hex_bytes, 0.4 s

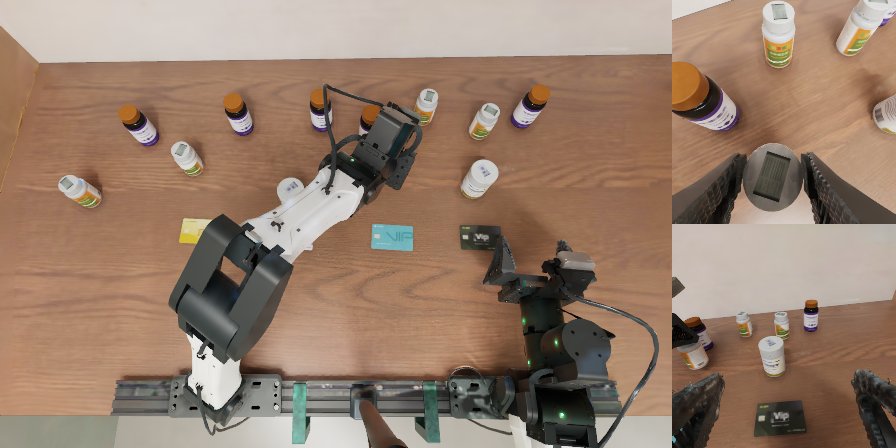R 307 616 173, 9 14 99, 99 8 -10, 94. L 98 683 382, 34 73 59, 87 1 -50, 38. Camera 788, -2 94 33, 100 2 0

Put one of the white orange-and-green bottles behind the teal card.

8008008008008008000007A795D96274D7F98B2FFF
